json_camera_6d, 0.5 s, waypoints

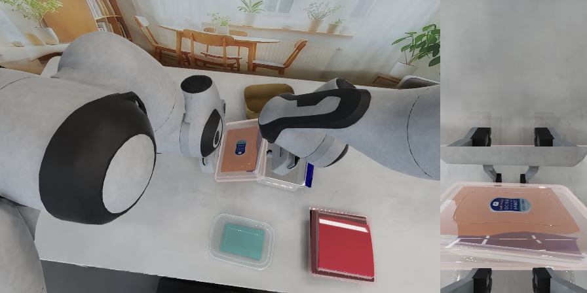R 143 -1 789, -40 39 83, 15 -87 48, 33. L -11 9 851, 14 52 84, 15 -85 50, 35. Camera 768, 1 -49 -87
{"right": {"position": [0.143, -0.001, 0.789], "rotation": [-0.904, -0.318, -0.285, 0.154, -0.865, 0.477], "gripper": 0.033}, "left": {"position": [-0.011, 0.009, 0.851], "rotation": [-0.978, -0.058, 0.202, 0.153, -0.853, 0.498], "gripper": 0.035}}

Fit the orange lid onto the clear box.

{"right": {"position": [0.133, 0.001, 0.789], "rotation": [-0.900, -0.324, -0.292, 0.150, -0.858, 0.491], "gripper": 0.035}, "left": {"position": [-0.010, -0.002, 0.826], "rotation": [-0.976, -0.053, 0.211, 0.153, -0.859, 0.489], "gripper": 0.035}}
